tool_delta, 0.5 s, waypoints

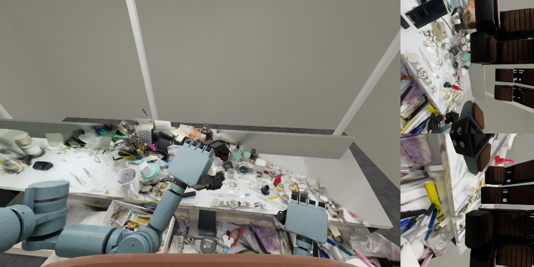R 360 618 313, 36 87 34, -66 49 -57, 6, tips -72 -82 99, -69 -98 103, -44 -102 97, -14 -81 62, 5 -92 52. L 64 402 340, 55 79 27, 15 -42 90, 36, tips -73 78 104, -75 122 111, -53 136 111, -12 83 62, 8 92 53. Base. Camera 698, 0 63 78, 100 1 0

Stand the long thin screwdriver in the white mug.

R401519460485447481498t500500500i500500500m500500500l500500500 L500500500500500500501t500500500i500500500m500499500r500500500l500500500 B500500500
